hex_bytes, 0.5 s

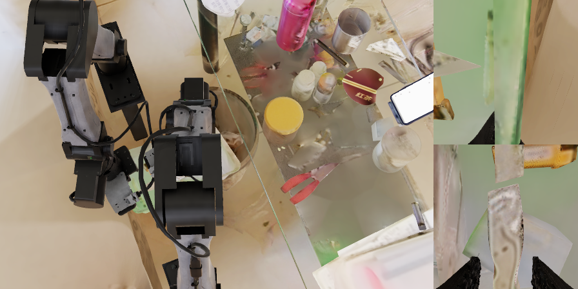R -59 1129 349, -10 99 -4, -43 0 90, 39. L -209 1181 324, 19 98 -1, -87 16 -47, 2. Camera 1247, 0 94 33, 100 0 0

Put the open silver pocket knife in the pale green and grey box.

7C169E5837E87F39269938427797F97E1800818FFF
